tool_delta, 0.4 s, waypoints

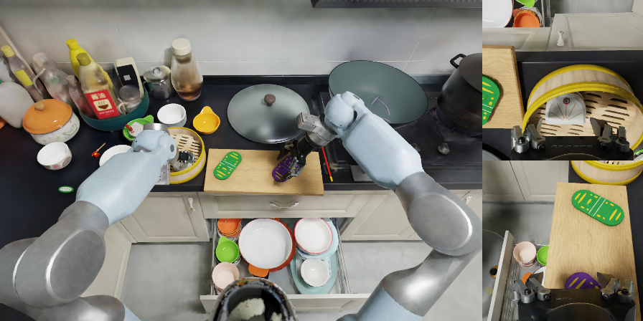R 129 802 531, -47 88 -3, -5 0 100, 82. L -209 814 580, 1 86 50, -100 0 2, 73. Camera 891, 0 82 58, 100 0 0

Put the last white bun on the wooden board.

R500500500500500500501 L501499543500501501501
